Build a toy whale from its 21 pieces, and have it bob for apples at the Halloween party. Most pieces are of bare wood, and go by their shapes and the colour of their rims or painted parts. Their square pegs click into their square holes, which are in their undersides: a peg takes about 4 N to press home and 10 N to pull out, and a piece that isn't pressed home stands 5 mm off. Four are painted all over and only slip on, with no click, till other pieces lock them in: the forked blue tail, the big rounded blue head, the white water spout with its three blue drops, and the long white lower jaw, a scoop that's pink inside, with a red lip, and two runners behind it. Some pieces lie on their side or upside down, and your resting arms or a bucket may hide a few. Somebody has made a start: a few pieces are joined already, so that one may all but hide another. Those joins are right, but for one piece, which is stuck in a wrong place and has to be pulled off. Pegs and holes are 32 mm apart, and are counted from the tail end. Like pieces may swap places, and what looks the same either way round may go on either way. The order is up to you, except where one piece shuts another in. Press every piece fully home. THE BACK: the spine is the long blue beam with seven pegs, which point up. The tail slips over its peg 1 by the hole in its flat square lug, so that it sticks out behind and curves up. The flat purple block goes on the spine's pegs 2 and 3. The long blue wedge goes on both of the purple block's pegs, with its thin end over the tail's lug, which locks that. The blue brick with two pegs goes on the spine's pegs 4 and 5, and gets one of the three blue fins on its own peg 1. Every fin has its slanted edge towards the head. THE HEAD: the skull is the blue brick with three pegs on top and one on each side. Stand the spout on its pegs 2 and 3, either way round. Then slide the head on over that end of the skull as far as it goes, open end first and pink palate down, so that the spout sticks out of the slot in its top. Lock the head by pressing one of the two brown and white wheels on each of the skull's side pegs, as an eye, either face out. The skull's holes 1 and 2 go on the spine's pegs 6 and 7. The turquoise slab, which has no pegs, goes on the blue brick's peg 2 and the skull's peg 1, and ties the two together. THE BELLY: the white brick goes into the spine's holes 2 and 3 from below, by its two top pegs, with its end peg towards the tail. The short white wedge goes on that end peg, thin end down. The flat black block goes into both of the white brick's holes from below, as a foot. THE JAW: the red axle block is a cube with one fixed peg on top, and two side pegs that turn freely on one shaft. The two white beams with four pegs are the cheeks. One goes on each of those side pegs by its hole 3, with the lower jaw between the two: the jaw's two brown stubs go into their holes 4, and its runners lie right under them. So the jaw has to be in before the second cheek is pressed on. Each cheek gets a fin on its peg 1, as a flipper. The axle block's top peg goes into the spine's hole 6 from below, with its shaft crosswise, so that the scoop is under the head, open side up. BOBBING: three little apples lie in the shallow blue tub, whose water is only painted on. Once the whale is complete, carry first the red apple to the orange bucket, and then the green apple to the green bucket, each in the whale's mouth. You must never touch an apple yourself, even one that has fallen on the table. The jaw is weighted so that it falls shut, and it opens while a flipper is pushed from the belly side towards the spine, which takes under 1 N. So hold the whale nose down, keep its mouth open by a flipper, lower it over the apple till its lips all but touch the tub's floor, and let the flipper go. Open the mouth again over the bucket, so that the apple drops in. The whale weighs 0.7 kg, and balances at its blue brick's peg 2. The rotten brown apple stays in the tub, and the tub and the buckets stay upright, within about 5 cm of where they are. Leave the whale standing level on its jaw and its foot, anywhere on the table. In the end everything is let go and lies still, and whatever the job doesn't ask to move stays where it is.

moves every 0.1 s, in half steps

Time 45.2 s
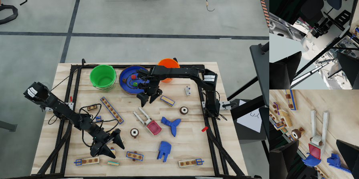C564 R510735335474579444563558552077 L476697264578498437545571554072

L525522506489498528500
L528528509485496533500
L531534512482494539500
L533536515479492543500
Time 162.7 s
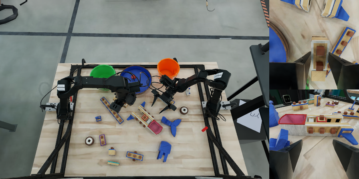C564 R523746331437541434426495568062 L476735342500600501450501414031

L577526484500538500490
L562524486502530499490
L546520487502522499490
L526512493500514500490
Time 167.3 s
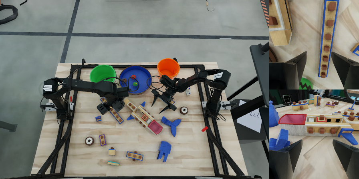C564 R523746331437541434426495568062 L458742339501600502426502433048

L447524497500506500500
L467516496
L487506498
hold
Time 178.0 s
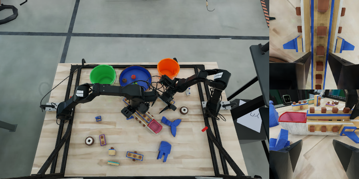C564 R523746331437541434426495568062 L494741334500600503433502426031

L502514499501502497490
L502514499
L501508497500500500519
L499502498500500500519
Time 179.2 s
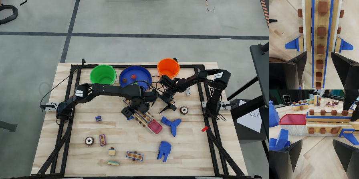C564 R523746331437541434426495568062 L494740334501600503433503426049

L499472498
L499472498
L500470500
L498452501
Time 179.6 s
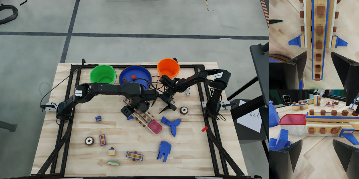C564 R523746331437541434426495568062 L495734334501600503433503426049

L497434499
L499454498
L500486500
hold
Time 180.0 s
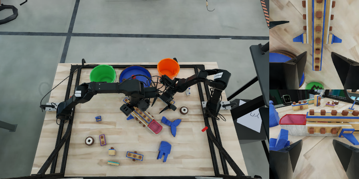C564 R523746331437541434426495568062 L494727334501600503433503426049

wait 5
L500500496
L506504482501498495500
L512510462502492492500
L515514444503488489500
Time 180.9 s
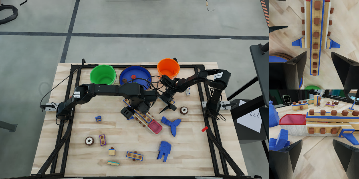C564 R523746331437541434426495568062 L496728329505600504435506424049

L517516427502484485500
L515520412500482481500
L512522399496480477500
L506522389493478476500
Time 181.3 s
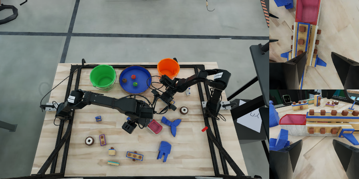C564 R523746331437541434426495568062 L498732311518598505447514417049

L498520384490476476500
L488520383487476475500
L478518385483478475500
L471518389479478477500
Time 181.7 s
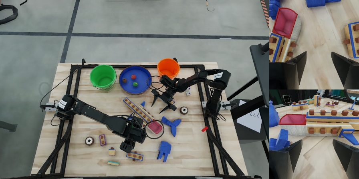C564 R523746331437541434426495568062 L495736288534594502464515408049

L464514398478480478500
L463512411477482481500
L462508425477486486500
L467506441482488490500
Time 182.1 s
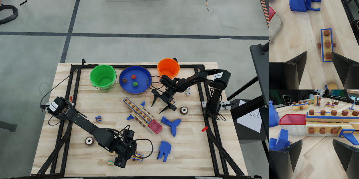C564 R523746331437541434426495568062 L488738271546589493476505403049

L474504457486490492500
L483502475491494496500
L491502493
hold
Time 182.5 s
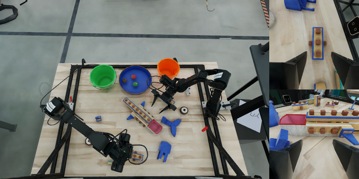C564 R523746331437541434426495568062 L485739267549587491480501402049

hold
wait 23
L502510499
L501530497
L500538500
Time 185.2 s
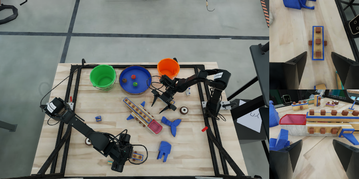C564 R523746331437541434426495568062 L485742267549587491480501402049

L498522501
L500506500
hold
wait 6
L504512500
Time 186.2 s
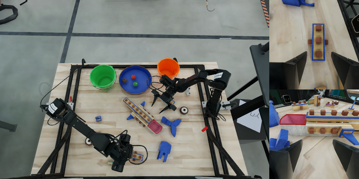C564 R523746331437541434426495568062 L485744267549587491480501402049

L511520498
L515526498
L511516498
L511514498
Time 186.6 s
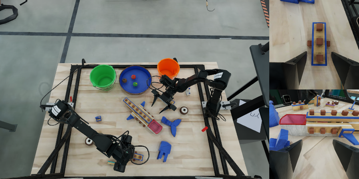C564 R523746331437541434426495568062 L487748266548587491480501402049

L512520497
L512520497
L511518498
L509510499
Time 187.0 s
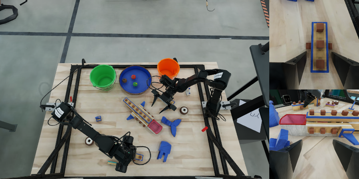C564 R523746331437541434426495568062 L489752266548587491480501402049

L506508499
L502502499502500499467
L502500499502500499467
L502498499499500498478
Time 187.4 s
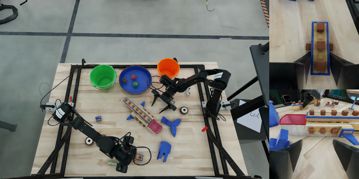C564 R523746331437541434426495568062 L490752265549587491480501402031

L500500500500500500485
L498502501500500500485
L500500500500500500485
L499470503
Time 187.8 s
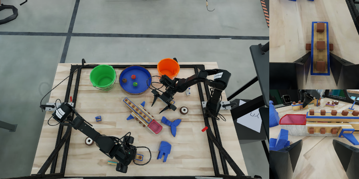C564 R523746331437541434426495568062 L490752266549587491480501402031

L499438503
L498424501
L500424500
L497426499
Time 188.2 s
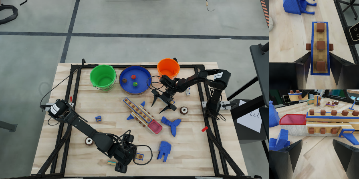C564 R523746331437541434426495568062 L490738266549587491480501402031

L498424501
L498422501
L497424502
L497424502
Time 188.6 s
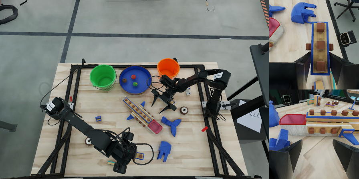C564 R523746331437541434426495568062 L490723266549587491480501402031

L497426499
L497454499
L500484500
hold
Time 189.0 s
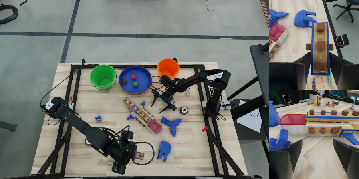C564 R523746331437541434426495568062 L490715266549587491480501402031

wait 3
L504502502
L511508514501506502490
L523514530505512504490
L532520546506518506490
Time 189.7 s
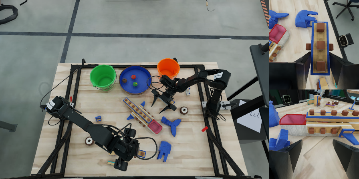C564 R523746331437541434426495568062 L493717270546588490475502403031

L542524559506520506490
L545528571504524507490
L548530583504528507490
L547530590502530503490
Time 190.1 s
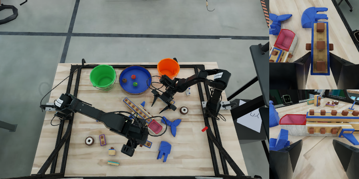C564 R523746331437541434426495568062 L502723285540590484459502409031

L545528594501530502490
L540528597500530500490
L536522595498528497490
L526520589497526495490
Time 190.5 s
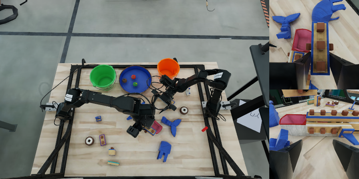C564 R523746331437541434426495568062 L509728304536590475442501419031

L521514581498522492490
L516514570498518492490
L510508552496514493490
L506506529498508497490
